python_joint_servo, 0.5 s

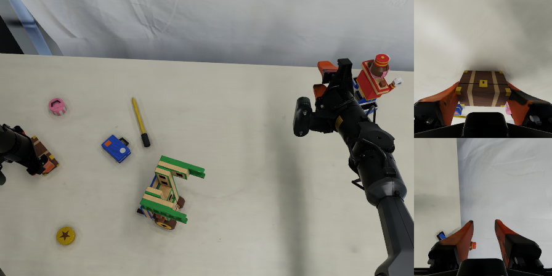R joints -8 94 -65 -84 -13 -6, 487 -255 297, 91 20 -35, 36 1 93, 47. L joints 20 124 -80 -19 49 -102, 405 413 29, 18 -18 -97, 69 73 -1, 84. Camera -17 -42 989, 46 2 -89, 4 -100 0
right.servo_j([-0.141, 1.642, -1.138, -1.465, -0.228, -0.106])
right.gripper.move(0.047)
left.servo_j([0.346, 2.159, -1.403, -0.336, 0.864, -1.772])
left.gripper.move(0.084)

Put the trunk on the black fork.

right.gripper.move(0.046)
left.servo_j([0.256, 2.053, -1.418, -0.316, 0.950, -1.763])
left.gripper.move(0.043)
